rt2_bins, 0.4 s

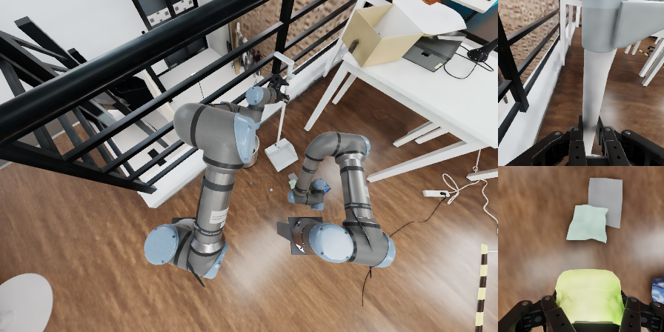R 274 -456 96, -1 0 -100, 48 -88 -1, 71. L 754 -229 635, 53 -64 -55, -70 -70 14, 21. Camera 78 -7 1322, 33 0 -94, -1 -100 0

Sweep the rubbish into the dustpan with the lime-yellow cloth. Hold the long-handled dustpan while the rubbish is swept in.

0 129 128 128 128 128 125 77 128 128 128 128 128 128 254
